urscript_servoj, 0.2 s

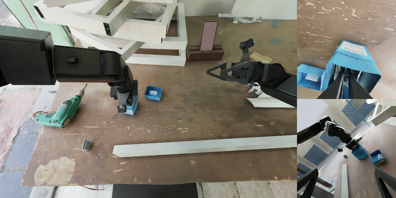R joints -43 49 71 -64 -126 69 47, 523 -203 210, 1 100 -1, 70 -1 -71, 99. L joints 71 -28 -105 97 -50 -62 29, 500 115 70, -3 -8 -100, -3 100 -8, 9. Torso joints 14. Base. Camera 217 25 560, 51 1 -86, 0 -100 -2
servoj([-0.7441, 0.8546, 1.2430, -1.1216, -2.2016, 1.2100, 0.8204]) # right
rq_move(3) # right
servoj([1.2422, -0.4834, -1.8252, 1.6929, -0.8656, -1.0782, 0.5073]) # left
rq_move(233) # left
set_torso([0.014])
set_base([0.000, 0.000, 0.0000])

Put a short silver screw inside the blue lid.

rq_move(1) # right
servoj([1.2395, -0.4824, -1.8254, 1.6897, -0.8677, -1.0753, 0.5070]) # left
rq_move(231) # left
